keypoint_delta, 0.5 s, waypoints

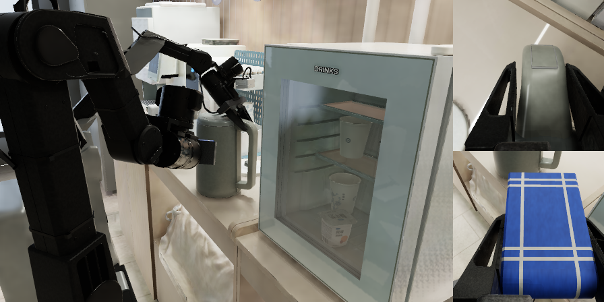R -58 248 688, 19 37 91, 98 0 -21, 52. L 62 270 988, 61 70 -37, -52 -1 -86, 35. Camera 494, 0 33 94, 100 -1 0

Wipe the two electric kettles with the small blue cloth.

R510500525540500491460500509 L503496500549498587499498533
